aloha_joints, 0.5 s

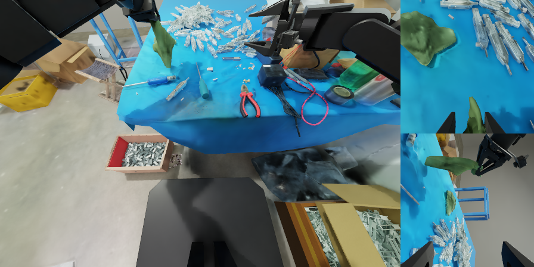R joints -70 52 65 -98 7 21 -22, 621 -122 170, 41 90 -14, 16 7 98, 55. L joints 88 -35 -78 79 91 33 -49, 772 177 158, 70 -25 -66, -20 -97 16, 23. Torso joints 254. Base. Camera 219 25 306, 48 0 -88, -2 -100 -1
[1.535, -0.607, -1.361, 1.371, 1.582, 0.568, -0.847, 0.23, -1.224, 0.912, 1.127, -1.717, 0.126, 0.362, -0.377, 0.55, 0.254, 0.000, 0.000, 0.000]

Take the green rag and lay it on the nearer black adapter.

[1.503, -0.662, -1.270, 1.491, 1.586, 0.371, -0.756, 0.00, -1.222, 0.912, 1.167, -1.732, 0.595, 0.105, -0.477, 0.55, 0.254, 0.000, 0.000, 0.000]
